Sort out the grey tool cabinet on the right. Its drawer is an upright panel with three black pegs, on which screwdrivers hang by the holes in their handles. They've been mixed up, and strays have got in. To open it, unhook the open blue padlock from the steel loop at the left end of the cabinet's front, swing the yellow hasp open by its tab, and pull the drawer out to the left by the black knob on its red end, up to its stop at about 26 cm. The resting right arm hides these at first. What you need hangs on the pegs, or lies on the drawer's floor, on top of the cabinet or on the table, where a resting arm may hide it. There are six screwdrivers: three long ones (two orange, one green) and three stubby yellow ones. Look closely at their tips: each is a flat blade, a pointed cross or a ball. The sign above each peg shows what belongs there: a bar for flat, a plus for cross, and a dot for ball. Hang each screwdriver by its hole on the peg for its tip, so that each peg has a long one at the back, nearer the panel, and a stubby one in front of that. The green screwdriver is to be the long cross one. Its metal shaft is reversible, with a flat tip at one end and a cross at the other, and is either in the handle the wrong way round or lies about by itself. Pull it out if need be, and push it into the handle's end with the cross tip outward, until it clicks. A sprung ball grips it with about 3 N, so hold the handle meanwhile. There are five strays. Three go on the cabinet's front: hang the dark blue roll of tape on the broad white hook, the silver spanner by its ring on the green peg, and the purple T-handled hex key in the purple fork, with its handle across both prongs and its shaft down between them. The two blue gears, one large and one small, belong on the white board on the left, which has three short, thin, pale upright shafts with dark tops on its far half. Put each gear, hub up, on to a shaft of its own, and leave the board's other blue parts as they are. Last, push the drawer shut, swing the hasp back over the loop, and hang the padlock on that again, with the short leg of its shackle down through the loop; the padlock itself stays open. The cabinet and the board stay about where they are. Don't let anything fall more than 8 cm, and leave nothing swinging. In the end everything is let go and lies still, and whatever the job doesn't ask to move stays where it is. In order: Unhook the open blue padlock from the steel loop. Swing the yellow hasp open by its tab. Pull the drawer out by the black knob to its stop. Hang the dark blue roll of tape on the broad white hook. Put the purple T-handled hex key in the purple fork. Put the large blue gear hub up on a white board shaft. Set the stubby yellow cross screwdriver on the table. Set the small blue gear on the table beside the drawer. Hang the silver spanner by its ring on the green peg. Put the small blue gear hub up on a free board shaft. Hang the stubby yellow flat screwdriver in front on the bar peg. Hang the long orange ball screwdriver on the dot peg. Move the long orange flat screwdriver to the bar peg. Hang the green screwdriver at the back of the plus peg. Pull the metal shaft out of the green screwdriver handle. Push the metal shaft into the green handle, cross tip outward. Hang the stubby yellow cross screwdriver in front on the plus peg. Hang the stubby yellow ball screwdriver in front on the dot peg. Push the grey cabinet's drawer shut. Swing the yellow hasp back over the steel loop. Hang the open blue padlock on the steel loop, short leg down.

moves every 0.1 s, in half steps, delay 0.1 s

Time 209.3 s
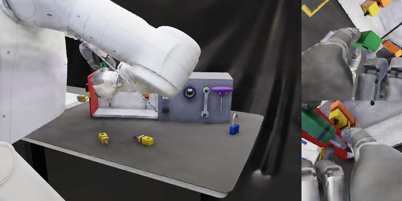C517 R461562504486509599597481515025e508521389 L456548510498585553600497508023e365468520

R503500484
R503500486
R503498482
R503498480
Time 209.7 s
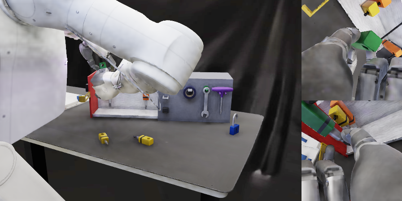C517 R461562500486509599597481515025e508519386 L456548510498585553600497508023e365468520

R503500482
R503500484
R501498486
R501500488
